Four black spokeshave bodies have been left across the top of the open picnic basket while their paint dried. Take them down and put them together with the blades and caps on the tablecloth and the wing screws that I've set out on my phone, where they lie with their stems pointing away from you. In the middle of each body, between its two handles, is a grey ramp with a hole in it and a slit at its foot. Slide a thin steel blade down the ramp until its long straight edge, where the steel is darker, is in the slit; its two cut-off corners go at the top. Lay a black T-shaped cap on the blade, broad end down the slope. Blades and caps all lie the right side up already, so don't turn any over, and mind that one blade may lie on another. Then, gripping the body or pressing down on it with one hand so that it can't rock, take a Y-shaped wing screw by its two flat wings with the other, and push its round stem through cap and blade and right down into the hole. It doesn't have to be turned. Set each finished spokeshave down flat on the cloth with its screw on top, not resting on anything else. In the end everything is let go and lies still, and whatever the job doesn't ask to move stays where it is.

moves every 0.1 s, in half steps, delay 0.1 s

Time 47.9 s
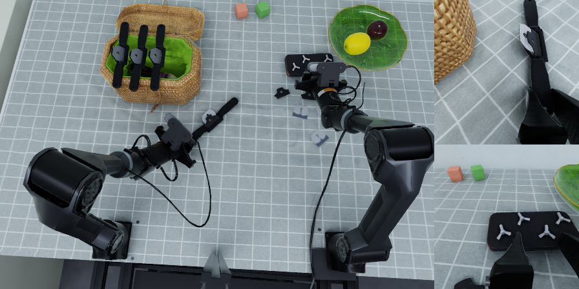C573 R573705376500548588600499501051 L481714323551571548568500427024

R523500513504506500500
R520500510504506500500
R516498508
R511496504
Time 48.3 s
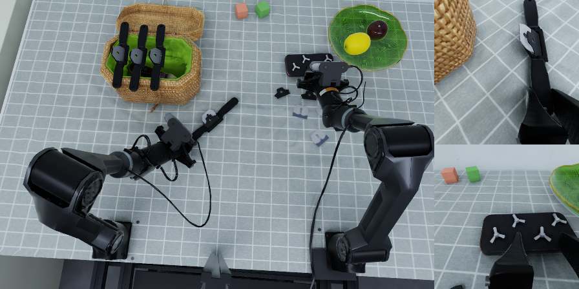C573 R575706377501547588600499499051 L481714323551571548568500427024

R509496504
R509496504
R509496504
R507496503
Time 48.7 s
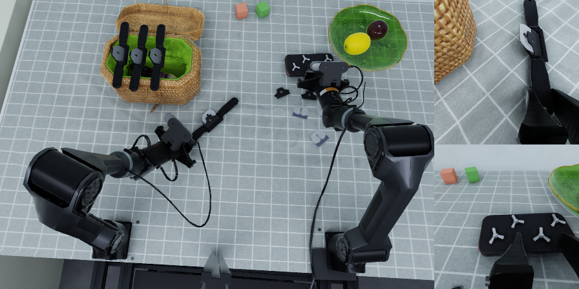C573 R576706377502546589600499498051 L481714323551571548568500427024

R506498502
hold
hold
hold
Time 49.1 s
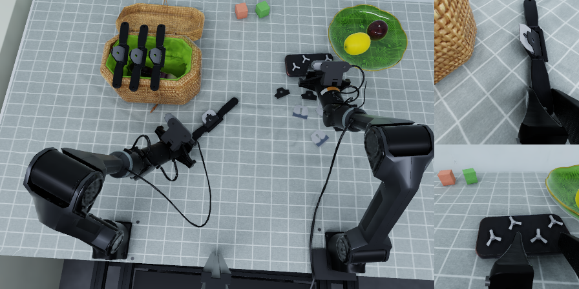C573 R577706378503546589600499497051 L481714323551571548568500427024

hold
R502508505500512500481
R503514510499522502481
R503522510499528502491
R496526509499528502500
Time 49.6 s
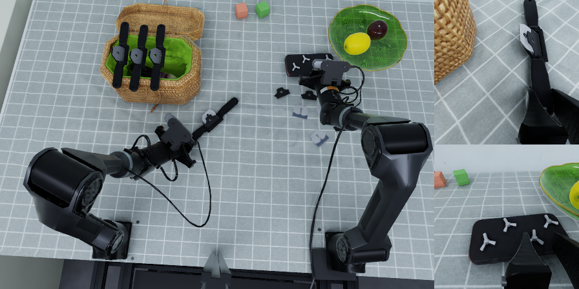C573 R578707379510546588599499489033 L481714323551571548568500427024

R498526506500518500500
R497524501500510500500
R496514500
R494512498
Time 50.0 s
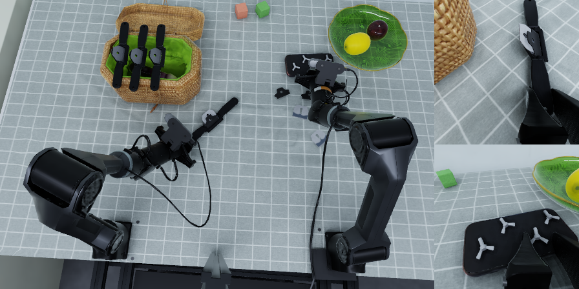C573 R579710380520545587598499478033 L481714323551571548568500427024

R493512495
R493512495
R493512495
R493512495
R493510495496498500483
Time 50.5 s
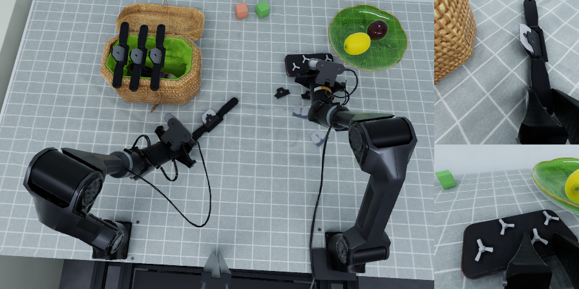C573 R579710381520544587598499478033 L481714323551571548568500427024

R493510495496498500483
R493510495496498500492
R493510495496498500494
R493510495496498500494
